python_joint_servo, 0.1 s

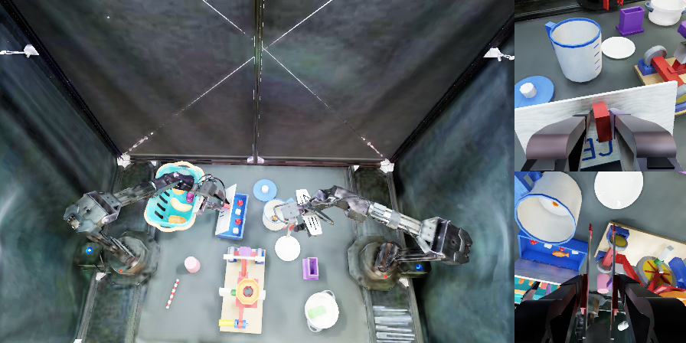R joints -25 -18 21 20 64 -45, 83 -124 237, -11 47 -87, -96 -26 -2, 36. L joints 51 1 38 -74 52 118, 179 110 128, -24 -81 -54, -95 30 -3, 16. Camera -229 5 1247, 44 -1 -90, 2 -100 2
right.servo_j([-0.440, -0.307, 0.361, 0.354, 1.117, -0.794])
right.gripper.move(0.036)
left.servo_j([0.893, 0.022, 0.670, -1.295, 0.914, 2.060])
left.gripper.move(0.016)

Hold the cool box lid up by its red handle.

right.gripper.move(0.032)
left.servo_j([0.970, 0.029, 0.718, -1.417, 1.006, 2.202])
left.gripper.move(0.010)
